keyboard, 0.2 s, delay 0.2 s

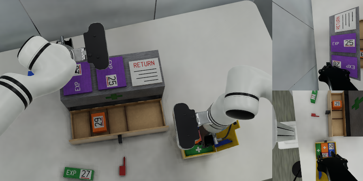R 177 816 164, -2 100 -1, -16 0 99, 46. L -174 741 365, -6 88 46, 13 47 -88, 0. Camera 900, 0 94 33, 100 0 0

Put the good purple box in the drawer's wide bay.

R> x1 L> a1 f3 q1
